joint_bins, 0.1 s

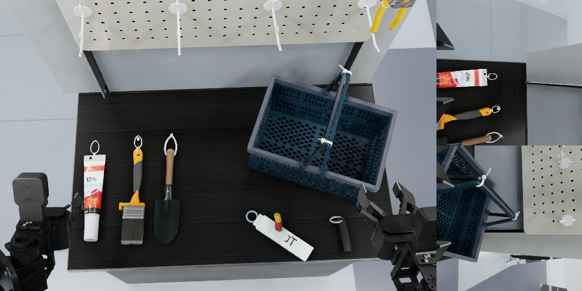R joints -5 -94 67 -133 -66 -32 -43, 374 -320 297, 92 5 -40, 5 -100 0, 59. L joints 2 67 -29 -125 85 27 46, 420 279 207, 67 -3 -74, -3 -100 1, 57. Camera 147 -12 1186, 35 -2 -94, -7 -100 0

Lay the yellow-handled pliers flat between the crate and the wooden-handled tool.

127 129 127 130 131 124 128 140 137 136 131 125 126 118 125 135
